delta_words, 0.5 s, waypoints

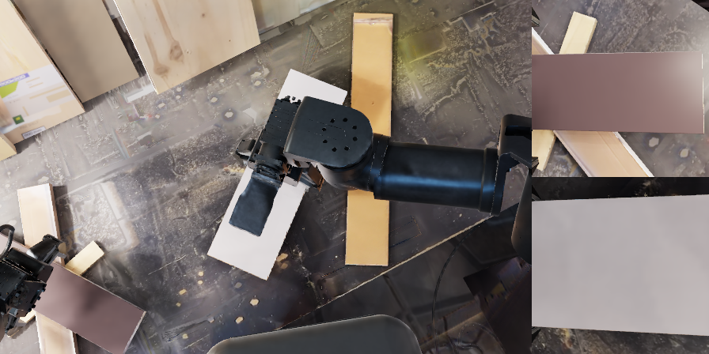R 22 1066 250, 1 100 1, -92 1 40, 100. L -340 1038 65, 0 100 0, 47 0 89, 107. Camera 1093, 0 98 22, 100 0 0

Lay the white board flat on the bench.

R left 92 down 20 near 36 cw 8 tipleft 1 close 18 L right 0 tipaway 0
